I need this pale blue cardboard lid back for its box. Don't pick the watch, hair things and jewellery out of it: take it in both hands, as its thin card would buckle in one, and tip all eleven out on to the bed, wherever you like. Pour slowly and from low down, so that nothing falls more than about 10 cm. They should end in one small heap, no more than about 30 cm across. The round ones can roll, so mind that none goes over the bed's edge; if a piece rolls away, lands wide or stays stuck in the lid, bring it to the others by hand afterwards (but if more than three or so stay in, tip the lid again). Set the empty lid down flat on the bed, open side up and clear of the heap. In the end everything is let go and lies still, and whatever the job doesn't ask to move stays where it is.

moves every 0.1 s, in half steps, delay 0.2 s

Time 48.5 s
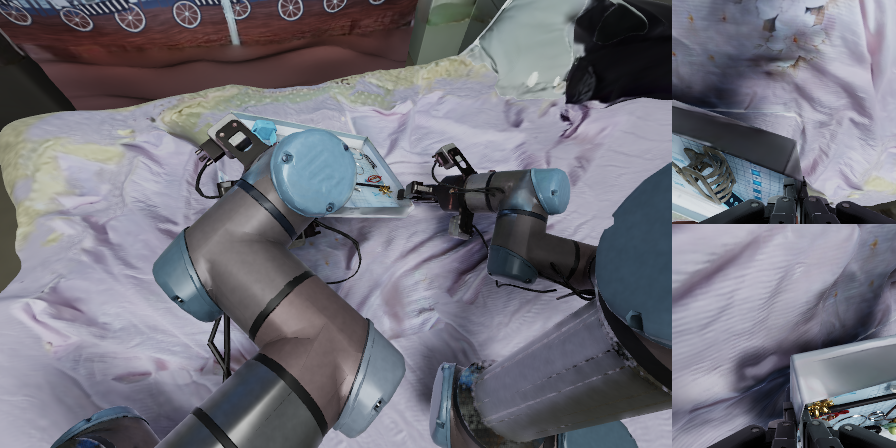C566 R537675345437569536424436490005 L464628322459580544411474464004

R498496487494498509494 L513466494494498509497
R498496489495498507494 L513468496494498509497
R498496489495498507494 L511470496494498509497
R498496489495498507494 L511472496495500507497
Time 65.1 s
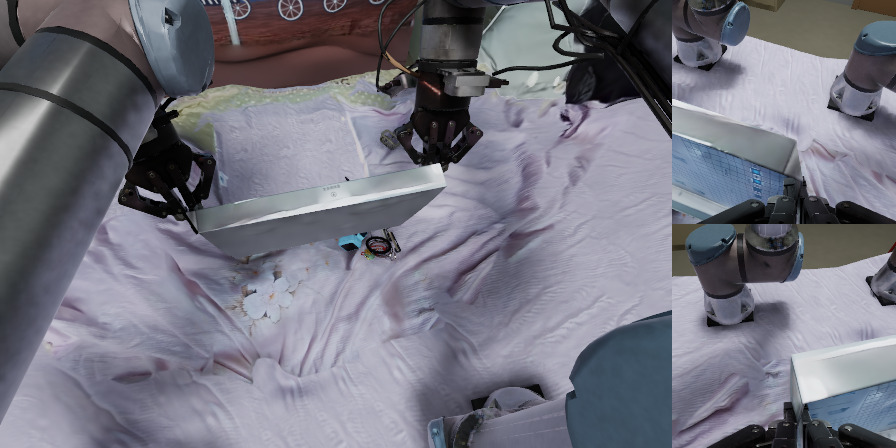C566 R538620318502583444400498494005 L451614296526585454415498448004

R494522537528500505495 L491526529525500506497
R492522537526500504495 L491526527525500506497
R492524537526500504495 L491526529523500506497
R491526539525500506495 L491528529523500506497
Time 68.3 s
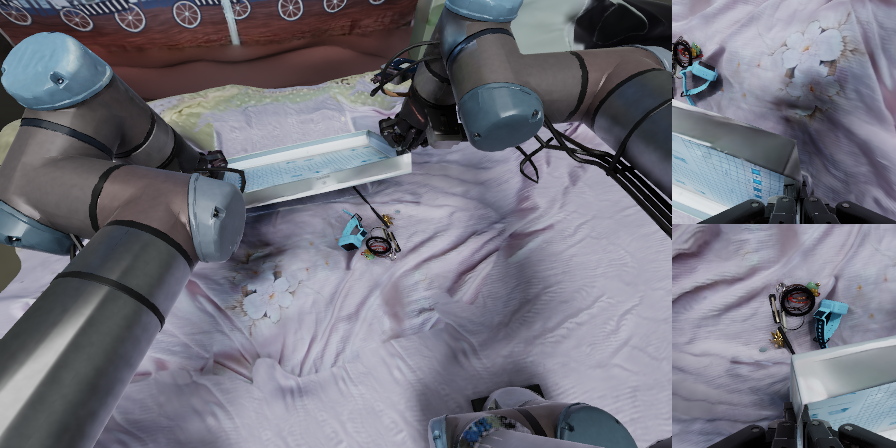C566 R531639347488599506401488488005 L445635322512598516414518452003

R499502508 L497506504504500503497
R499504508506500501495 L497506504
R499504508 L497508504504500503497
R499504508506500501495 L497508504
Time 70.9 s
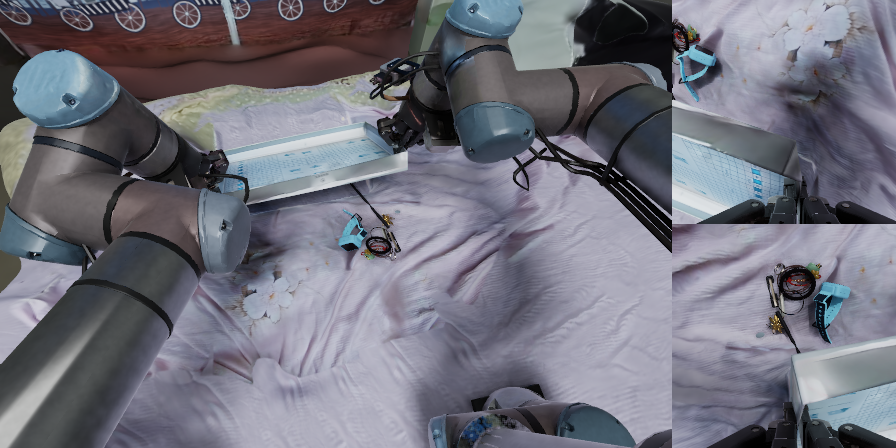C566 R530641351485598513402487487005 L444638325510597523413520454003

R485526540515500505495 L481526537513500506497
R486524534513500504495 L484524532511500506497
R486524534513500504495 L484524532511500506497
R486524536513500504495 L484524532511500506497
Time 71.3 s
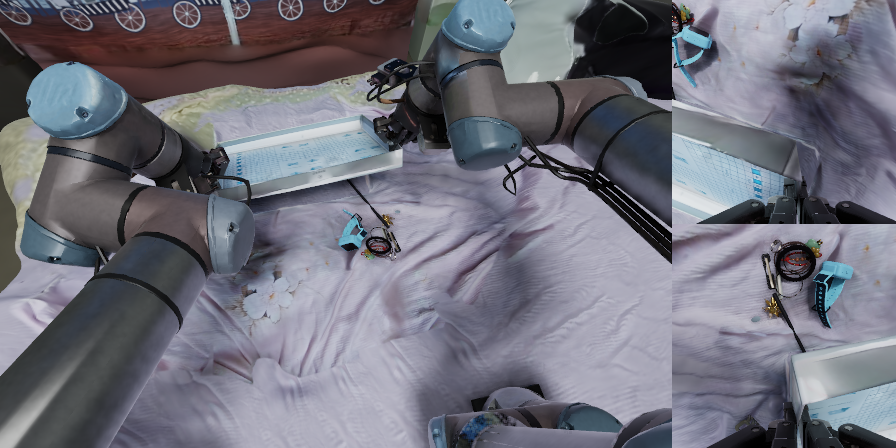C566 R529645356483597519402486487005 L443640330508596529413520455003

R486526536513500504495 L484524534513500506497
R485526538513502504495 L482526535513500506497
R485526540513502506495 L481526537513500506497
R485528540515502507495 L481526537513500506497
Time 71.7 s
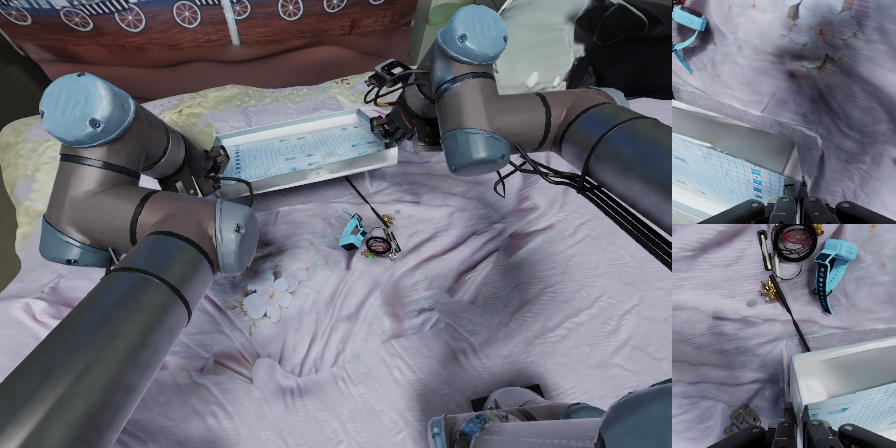C566 R527647360481595524402485486005 L441643334506594533412521457003

R485528540515502507495 L481526537513500506497
R486524534513500504495 L484524534513500504497
R486524534513500504495 L484524532513500504497
R486524534513500504495 L484524534513500504497
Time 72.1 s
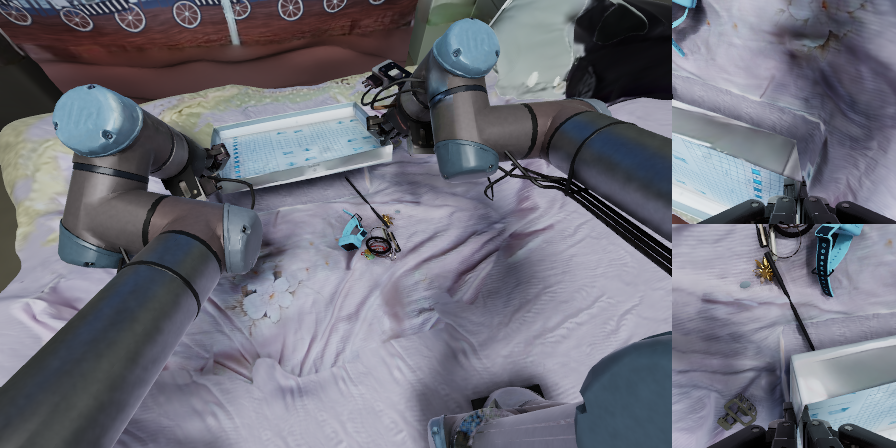C566 R525651365479593530403483486005 L439646339504592539412521458003

R486524536513500504495 L482524533513500506497
R485526538513502504495 L482524535513500506497
R485526538513502504495 L481526537513500506497
R485528538513502504495 L481526537513500506497
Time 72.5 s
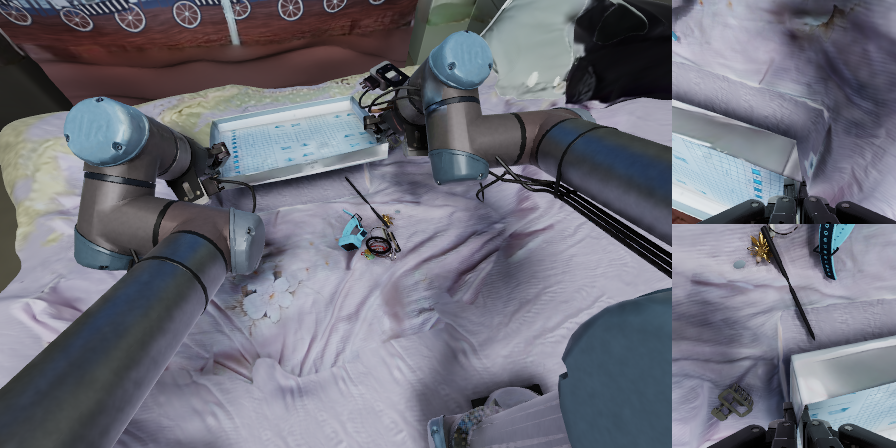C566 R524654370478591535403482485005 L438648344502590544411522460003

R485528538515502507495 L481526537513500506497
R486524534513502504495 L484524534511500506497
R486524534513500506495 L484522534511500506497
R486524534511500504495 L484524532511500506497
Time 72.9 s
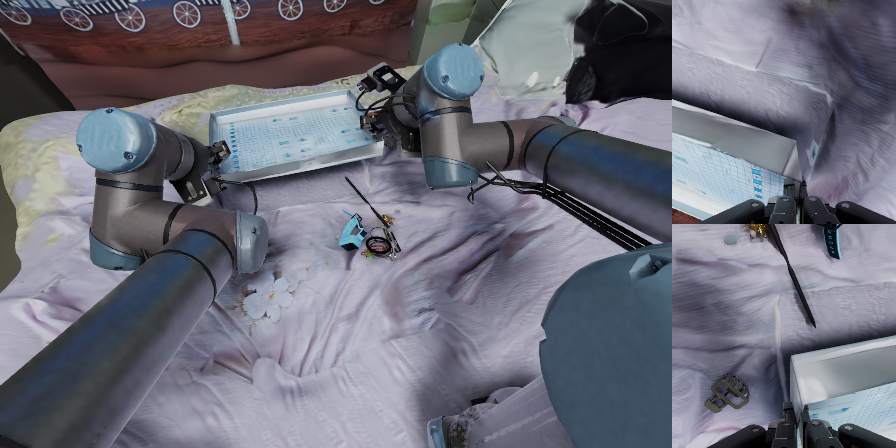C566 R522657374476588540403481484005 L436651348501587549411523461003

R486526534511500504495 L484524534511500506497
R486528536511500504495 L482526533511500506497
R483528538511502506495 L482526535511500506497
R483528538511502506495 L482526535511500506497
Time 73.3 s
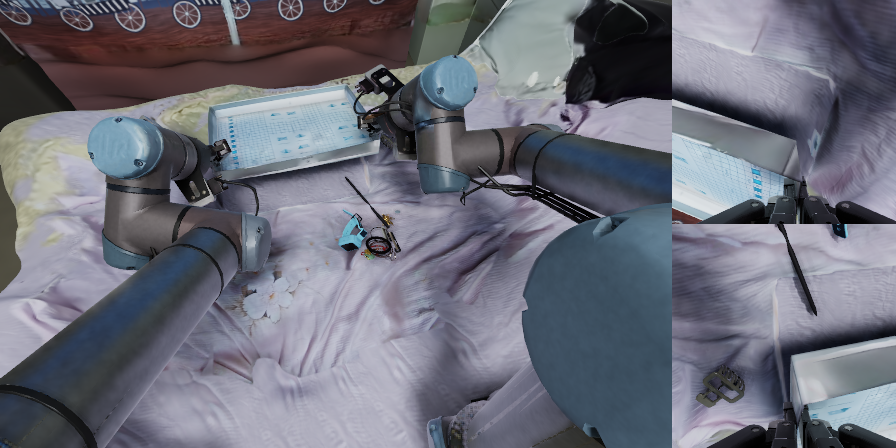C566 R521659378474586544403480484005 L435653352499585553410522462003

R485526540511502506495 L481526537511500506497
R486522534511502504495 L484522534510500504497
R486522534511502504495 L484520534510500504497
R486524534511500504495 L484522534510500504497
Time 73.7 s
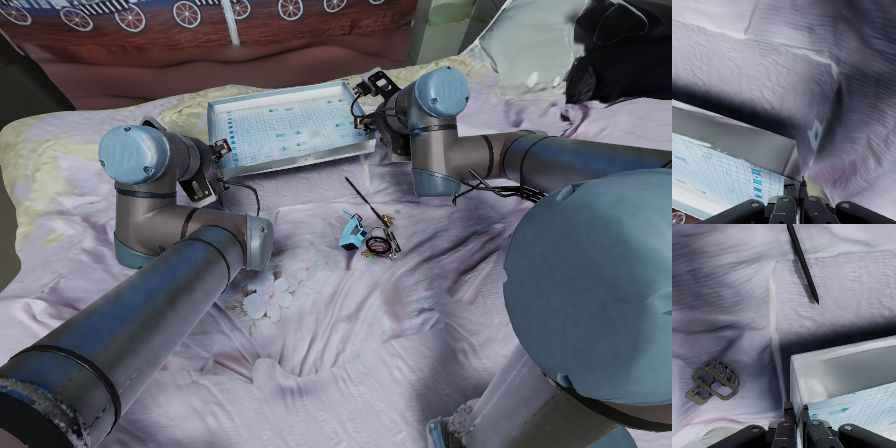C566 R519664383473583548404478483005 L433657357497582557409522464003

R486526536511500504495 L484522536509500506497
R485526538511500506495 L484522536509502506497
R485528538511502506495 L483524538509502506497
R485528538511502506495 L483524538511500506497
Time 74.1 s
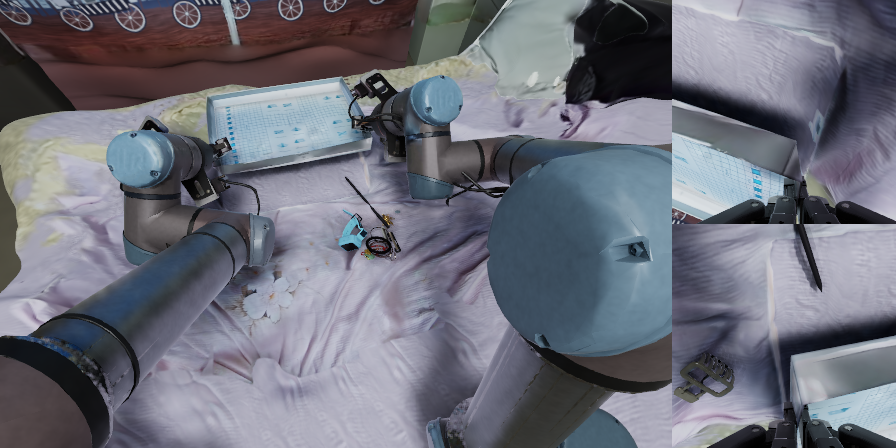C566 R517667387471581552404477482005 L431660361496580560409522465003

R485528538511502506495 L483524538511500506497
R488524534510502504495 L484522532509500506497
R488524532510500504495 L485522530507500505497
R489524529508500503495 L485524528508500503497
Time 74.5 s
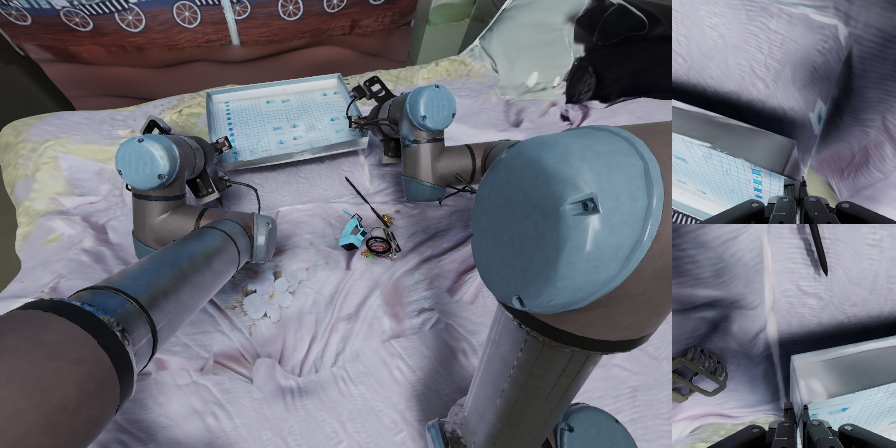C566 R515670391470578555405476482005 L430663366495577564408522467003

R489524527508500503495 L487524526506500503497
R490524525506500503495 L488524524506500503497
R490522523506502503495 L488522522
R490520521 L488520520506500503497
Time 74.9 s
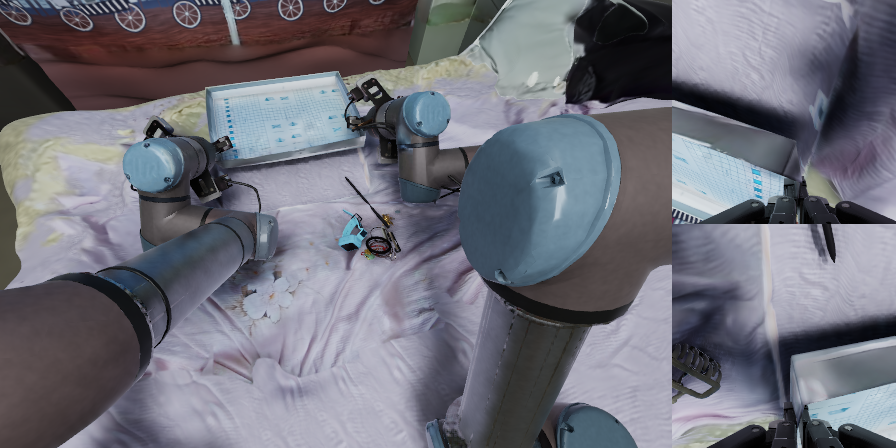C566 R514674395469575558405475481005 L428665369494575566408521468003

R493518519 L489518518
R493516517504502501495 L491518517
R493516515 L491516515
R494514513504500501495 L492514513504500503497
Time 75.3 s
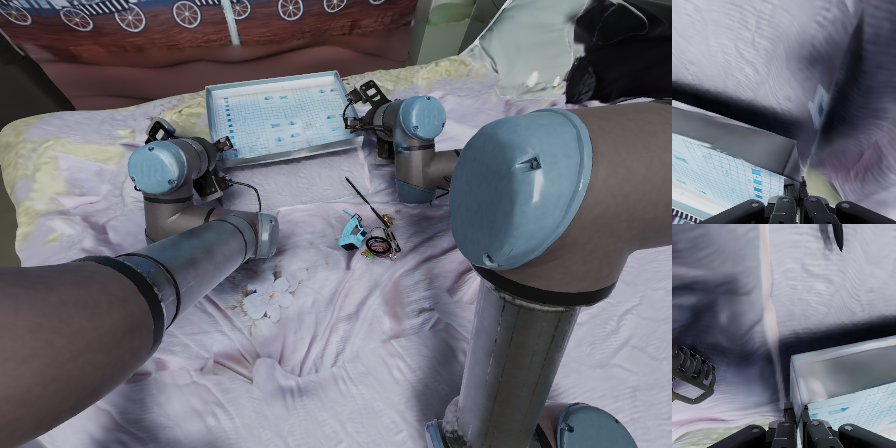C566 R513676397468574559405475481005 L427668372494574567408521468003

R496512513 L492512511
R496510511 L492510511
R496508510504500501495 L492510509
R496508510 L492508509
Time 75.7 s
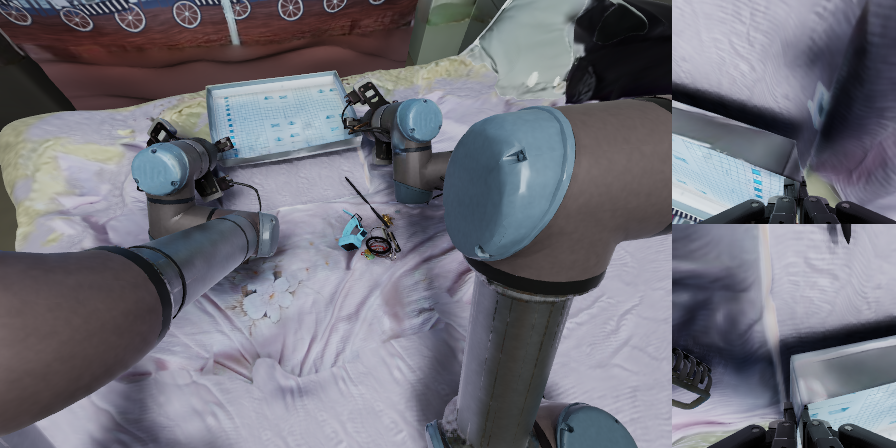C566 R513678399468573560405475481005 L427670373493573568407521469003

R496506510 L492508509502498500497
R497506508 L493508507
R497506508 L495506507
R497504506504500501495 L495506505
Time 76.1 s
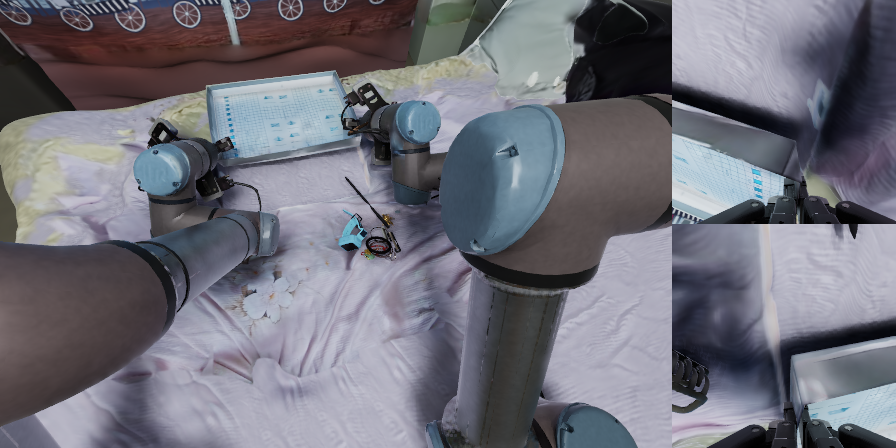C566 R512680400468573561405474481005 L426671374493572569407521469003

R497504506 L495506503
R499506504 L495506503
R500506502 L496506501
R500506502 L496506501
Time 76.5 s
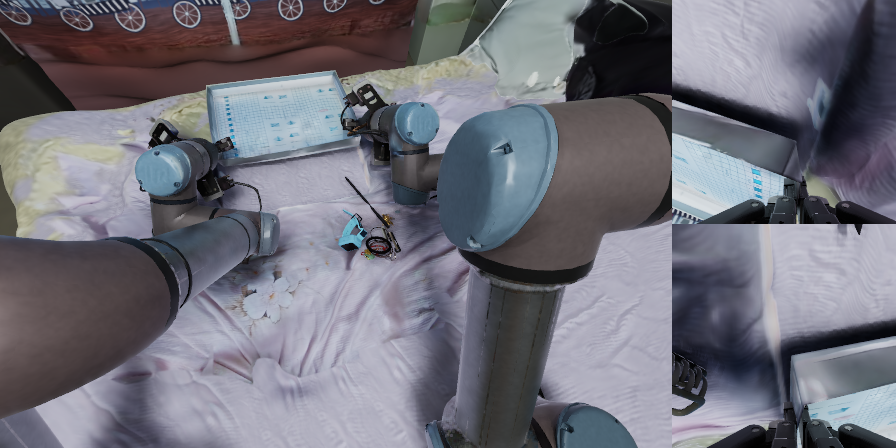C566 R512680401468572561405474481005 L426672375493572569407521469003

R500506502 L496506501
R500506502 L496508499
R500506500 L498508500
R500506500 L498508500
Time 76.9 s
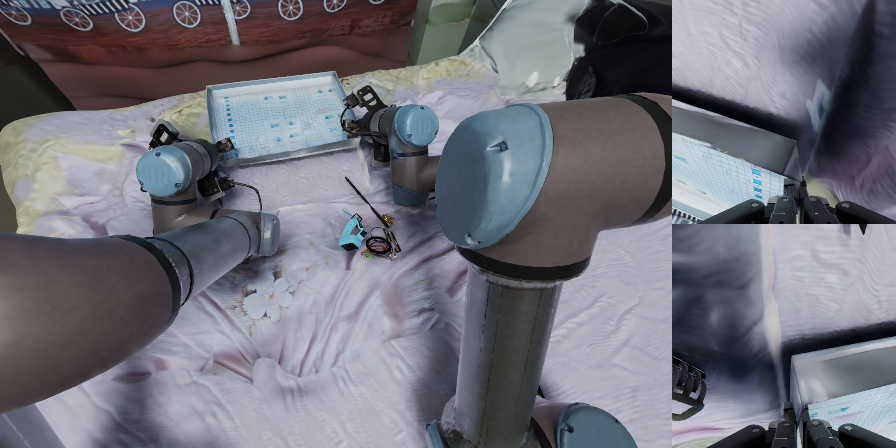C566 R512681401468572562405474480005 L426673375493572569407521469003

R500504500 L498506500
L498504500
L498504500
L498504500
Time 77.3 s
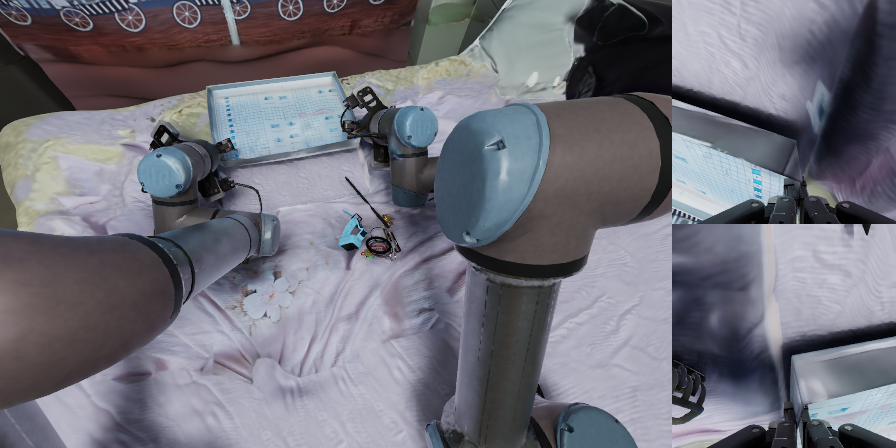C566 R512682401468572562405474480005 L426673375493572569407521469003

L498504498
L498502500
L498502498
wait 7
R500500500500502500517 L498502500500500502517
R500500500500502500517 L498502500500500502517
R500500500500502500517 L498502498500500502517
R500500500500500500517 L498502498500500500517
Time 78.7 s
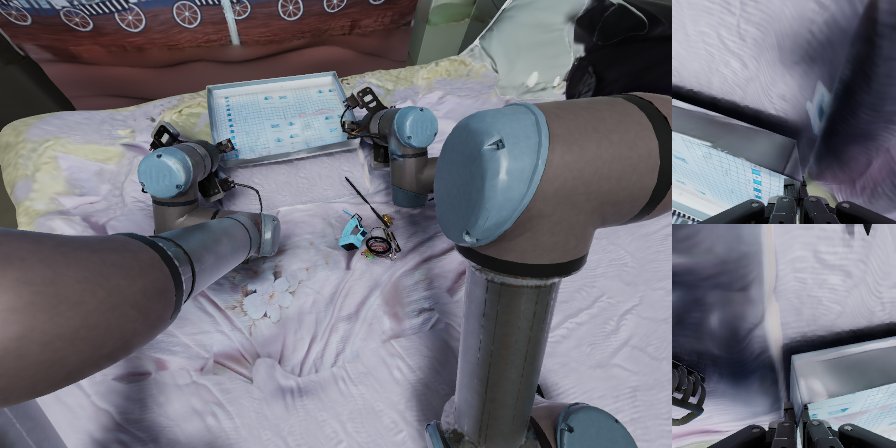C566 R512682401468572562405474480005 L426673375493572569407521469003

R498500500500500500507 L500502498500500500508
hold
hold
hold
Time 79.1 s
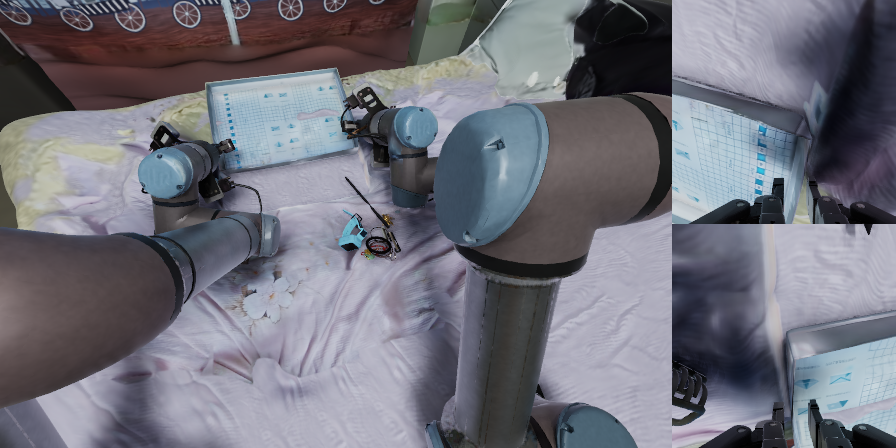C566 R512682401468572562405475481022 L426674375492572569407520468020

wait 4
R505490497 L498488498
R507478495 L499476492
R512468492 L498466487
R514458488 L496456485
R516454489 L497454483
R516456489 L494456485
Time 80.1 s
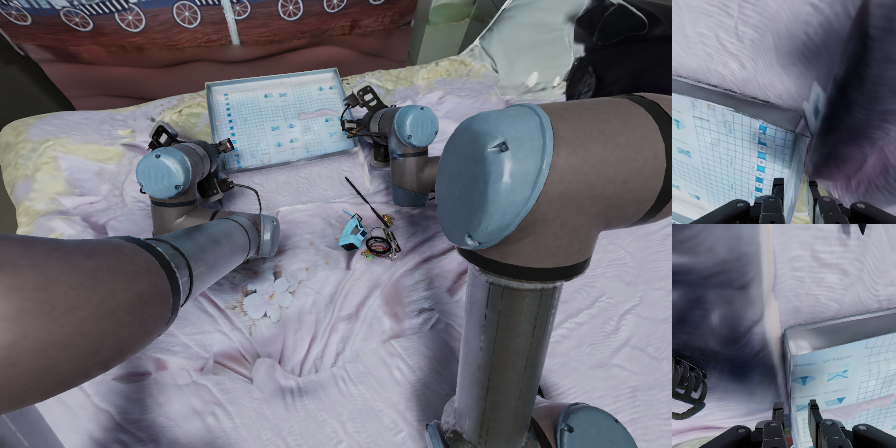C566 R512680401468572562405475481022 L425672374492572569407521468020

R516456489496498499513 L497456483498502498510
R516456489492498499513 L497456481494502497510
R516456489490498498513 L497454479490502496510
R516454489488496498513 L499454480489502496510
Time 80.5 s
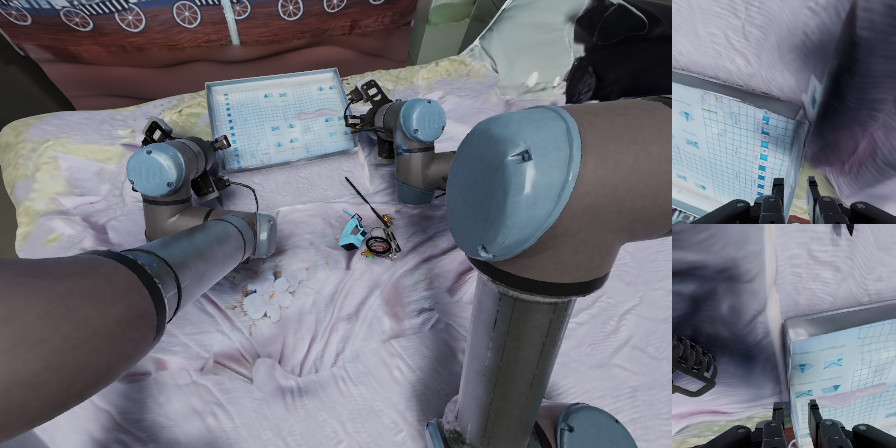C566 R514675399468572562405475481022 L425667372493572569407521468020

R516454489486496498540 L500454478489502496540
R516452489486496498540 L499452480489504496540
R516450489486496498540 L499450480489504496540
R516450489486496498540 L499452480489504496540
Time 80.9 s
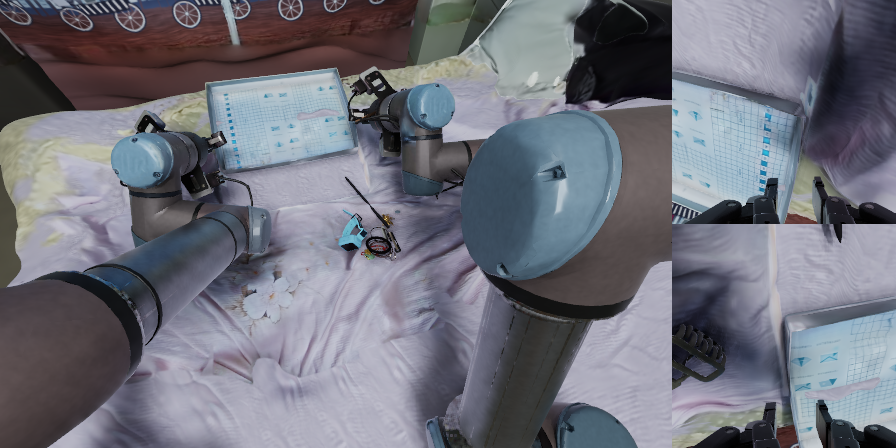C566 R515671398468575558405475481035 L425663370494575566407521468030

R512462492490498498535 L498462486490502496528
R509472495494498499520 L500472490494502497513
R507484497496498499508 L499482496
R504490499498500500508 L498488498
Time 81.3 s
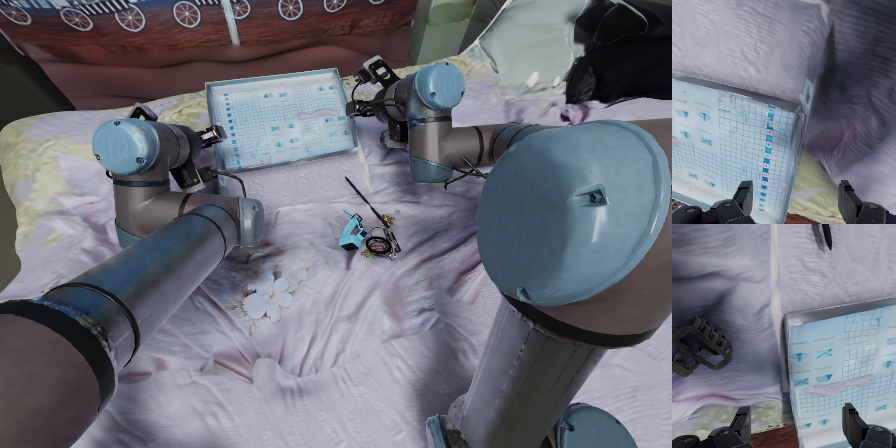C566 R517665397468579553405474481075 L425658367497578562407521469070

R502492500 L500490500
R502494500 L500492502
R502496500 L500494502
L500496502
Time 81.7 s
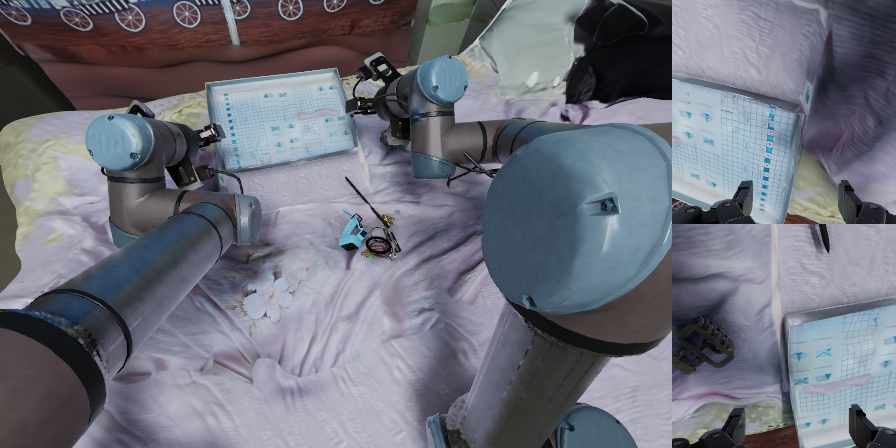C566 R518664396468579552405474481083 L425656366497579561407521469070

hold
hold
R502502502498502502500
R505508505491508503500
